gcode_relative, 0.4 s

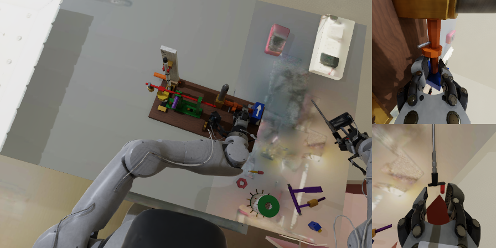R 552 -551 72, 40 -1 -91, 66 -69 30, 44. L 558 -148 75, 87 -6 -48, 48 -4 87, 19. Camera 242 4 1031, 21 6 -98, 26 -97 0

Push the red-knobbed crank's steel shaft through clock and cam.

T1 G91 G1 X13.4 Y2.7 Z-29.3 A0.8 B5.7 C-1.1 S26.2
T2 G91 G1 X0.0 Y0.0 Z0.0 A0.0 B0.0 C0.0 S0.0
